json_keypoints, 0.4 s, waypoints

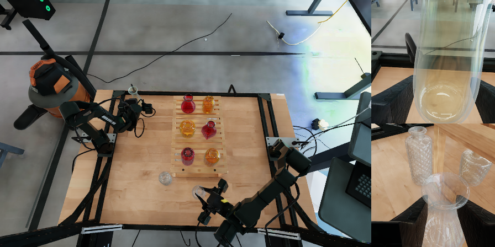R -216 -39 130, 50 76 -42, 83 -55 0, 28. L 279 314 63, 94 2 -35, 2 -100 0, 53. Camera -255 21 927, 42 1 -91, 2 -100 0
{"right": {"points": [-276.5, -130.0, 179.9, -236.5, -25.7, 129.9, -196.1, -52.4, 130.0]}, "left": {"points": [166.1, 311.3, 104.2, 279.5, 277.1, 62.9, 277.9, 350.2, 62.6]}}

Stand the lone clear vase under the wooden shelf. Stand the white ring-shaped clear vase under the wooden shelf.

{"right": {"points": [-247.0, -251.3, 205.4, -216.2, -145.8, 154.7, -187.5, -158.7, 154.9]}, "left": {"points": [119.6, 293.3, 116.3, 207.4, 217.4, 74.3, 233.1, 269.1, 74.2]}}
